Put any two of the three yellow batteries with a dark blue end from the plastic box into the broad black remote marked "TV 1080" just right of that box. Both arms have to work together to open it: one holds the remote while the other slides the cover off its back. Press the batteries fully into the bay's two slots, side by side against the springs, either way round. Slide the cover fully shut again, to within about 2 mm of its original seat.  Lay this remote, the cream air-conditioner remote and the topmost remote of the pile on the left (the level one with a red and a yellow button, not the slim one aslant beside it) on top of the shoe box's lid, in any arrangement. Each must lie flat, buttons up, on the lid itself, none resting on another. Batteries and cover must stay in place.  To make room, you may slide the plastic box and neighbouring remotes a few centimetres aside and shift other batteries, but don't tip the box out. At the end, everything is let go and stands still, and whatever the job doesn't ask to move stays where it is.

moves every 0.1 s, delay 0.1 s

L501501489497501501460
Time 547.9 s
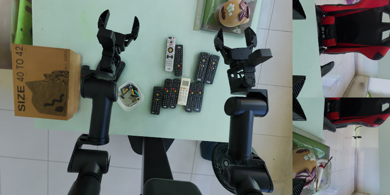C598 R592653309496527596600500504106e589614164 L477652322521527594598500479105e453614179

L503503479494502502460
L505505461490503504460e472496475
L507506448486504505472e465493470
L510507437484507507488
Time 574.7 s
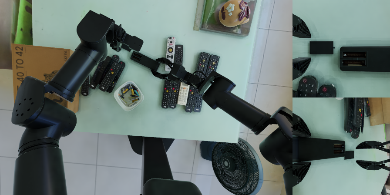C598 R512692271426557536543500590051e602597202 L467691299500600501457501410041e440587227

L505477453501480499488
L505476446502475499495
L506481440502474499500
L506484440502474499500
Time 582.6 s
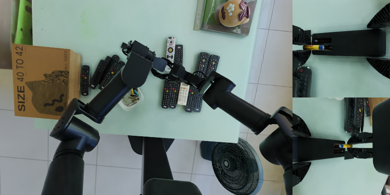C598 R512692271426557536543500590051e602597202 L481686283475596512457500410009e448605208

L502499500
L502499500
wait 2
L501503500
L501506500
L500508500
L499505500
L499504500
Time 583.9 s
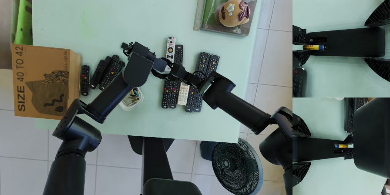C598 R512692271426557536543500590051e602597202 L481690283476596511457500410009e450605208

L500500501501499500510
L499500500500500500507e497498503
Le497498503
L498499501
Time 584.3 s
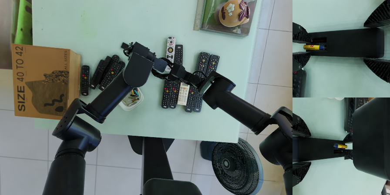C598 R512692271426557536543500590051e602597202 L481690283476596512457500410018e449605209

hold
hold
hold
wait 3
L496499502
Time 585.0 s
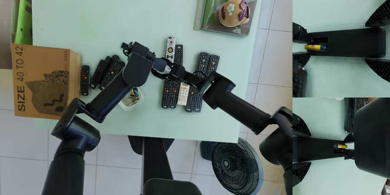C598 R512692271426557536543500590051e602597202 L481689283476596512457500410018e449604209

L492499504499500499500
L490498505499500498500
L489498506
L494499504
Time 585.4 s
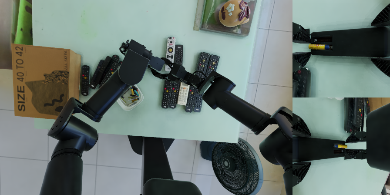C598 R512692271426557536543500590051e602597202 L479689284477597511457500410018e447604209

L499499502
L500500501500500499483
L500500500500500499483
L499500500500500500489
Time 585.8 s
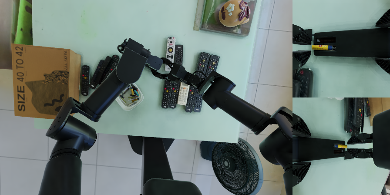C598 R512692271426557536543500590051e602597202 L477689285478597511457500410006e446603210

hold
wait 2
L502501498
L504501497
L506500496
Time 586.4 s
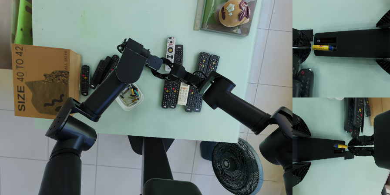C598 R512692271426557536543500590051e602597202 L477689285478597511457500410000e446603210

L507500496
L508500496
L508500496
L507502497
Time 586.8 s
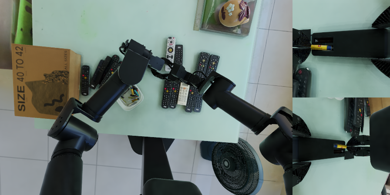C598 R512692271426557536543500590051e602597202 L479688284477597511458500409000e447604209

L506503498
L505505498
L505505498
L500502500e495496504
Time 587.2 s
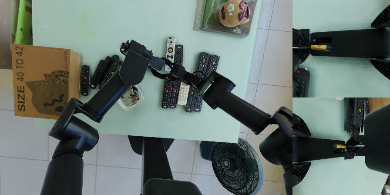C598 R512692271426557536543500590051e602597202 L479689284477597511458500409000e447604209

L496499503e492495505
L497494503
L500492502
L506494499
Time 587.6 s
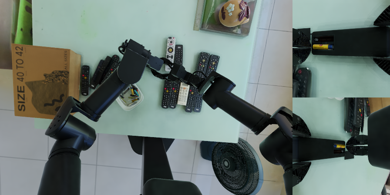C598 R512692271426557536543500590051e602597202 L478689284477597510457500410000e446603210

L509497498
L510500497
L508500497
L504502498
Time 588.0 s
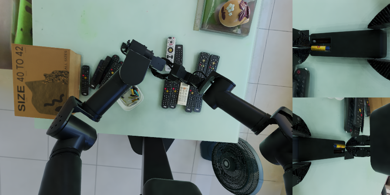C598 R512692271426557536543500590051e602597202 L481688284478597511457500410000e447603210

L502504499
L501506499
L500506499
L501506499
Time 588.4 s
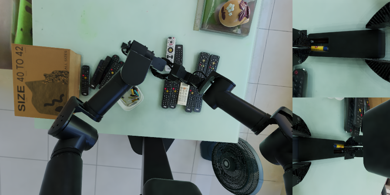C598 R512692271426557536543500590051e602597202 L481689284478597511457500410000e448604210

L501506499
L501504499
L501502499
L501502499
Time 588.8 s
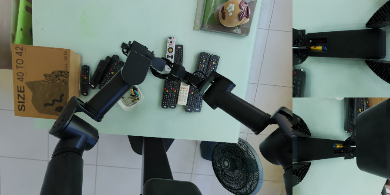C598 R512692271426557536543500590051e602597202 L481691284478597511457500409000e448604210

L501502499
L501502499
L501502499
L501502499
L501502499
L501491498
L501480497499501499500
L501473481498510498526
L501472465497518496526
L501477447495525495522
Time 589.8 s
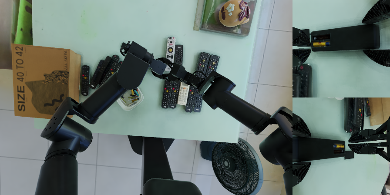C598 R512692271426557536543500590051e602597202 L481683279480597510449499414011e440602208

L502479440494529495509
L501486437493530495500
L501492437493530495500
L500498438493530495500e464476488
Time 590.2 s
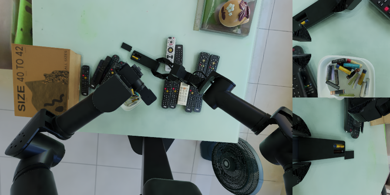C598 R512692271426557536543500590051e602597202 L482675256491599508420498441026e421597199

L500502438493530495500e470476491
L500510451495522496500
L500516464496515498500
L500520482497508499500
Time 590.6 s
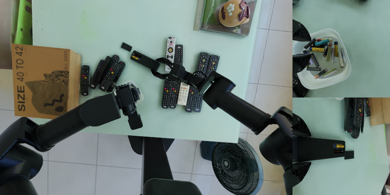C598 R512692271426557536543500590051e602597202 L482677236499600502404500471026e411590195

L499522494
L499514499
L500504499
hold
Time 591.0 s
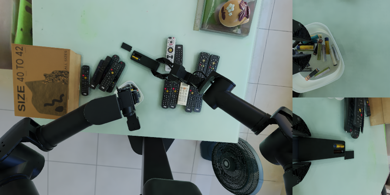C598 R512692271426557536543500590051e602597202 L482684232500600500403500477026e412591194

hold
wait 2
L501504499500500500488
L501507499500500500488
L501507499500500500490
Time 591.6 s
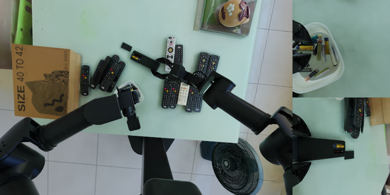C598 R512692271426557536543500590051e602597202 L482685232500600500403500477021e412591194

L500506499
L500507499
L500507498
L500506498
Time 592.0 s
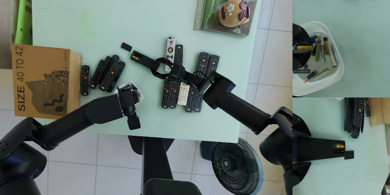C598 R512692271426557536543500590051e602597202 L482687232500600500403500477014e413592194

L501506498
L501506499
L500505499
L500504499
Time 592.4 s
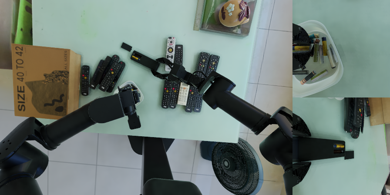C598 R512692271426557536543500590051e602597202 L482689232500600500403500477014e414592194

L500504499
L501504499
L500505499
L500505499
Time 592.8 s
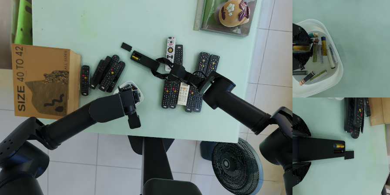C598 R512692271426557536543500590051e602597202 L482690232500600500403500477014e414593194

L500504499
L501504499
L501504499
L500503499
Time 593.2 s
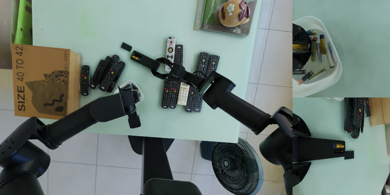C598 R512692271426557536543500590051e602597202 L482692232500600500403500477014e414593194

hold
hold
hold
hold
L500501500500500500486
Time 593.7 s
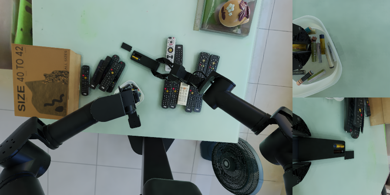C598 R512692271426557536543500590051e602597202 L482692232500600500403500477014e415593194

L500500500500500500486
L500500499500500500492
L500500499500500500492
L501500500500500500492
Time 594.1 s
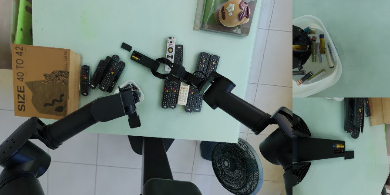C598 R512692271426557536543500590051e602597202 L482693232500600500403500477009e415593194

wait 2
L500491500
L500483500
L501472503
L501466505501499500492
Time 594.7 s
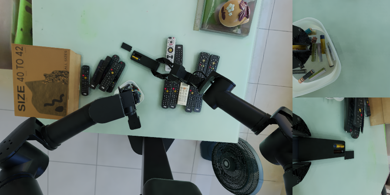C598 R512692271426557536543500590051e602597202 L482688231500600499403500478009e414592195

L506474525498489497492
L511484544496479495492
L511491560496473495492
L513495560495472495492
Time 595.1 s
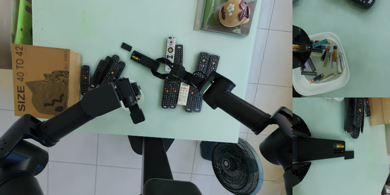C598 R512692271426557536543500590051e602597202 L485680241504600495409502459009e415592198

L513497560494472495492
L513496560494472494492
L512496560494472494492
L512496559494472495492
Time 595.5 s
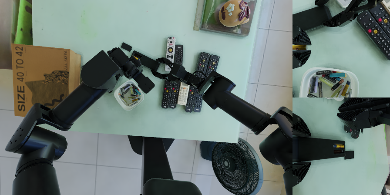C598 R512692271426557536543500590051e602597202 L490680263515598489432503427009e427597206

L511502549495477496492
L509509540496482496492
L503516523498490498492
L500517510500496499492
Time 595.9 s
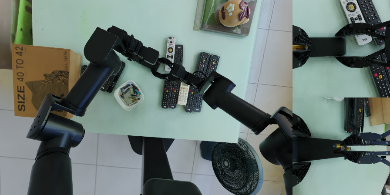C598 R512692271426557536543500590051e602597202 L494682279524596488454500411009e438598214

L499510502
L500503501
L501499502
L501499502
